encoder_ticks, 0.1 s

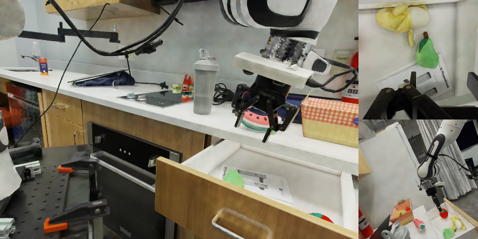R joints -37 25 27 -112 -1 126 -38, 568 -86 43, -12 21 -97, -44 86 24, 71. Camera 216 -472 205, 37 89 -27, 93 -37 6
1623,2328,2352,775,2041,3476,1611,71

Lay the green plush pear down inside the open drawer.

1616,2308,2355,760,2064,3464,1592,72
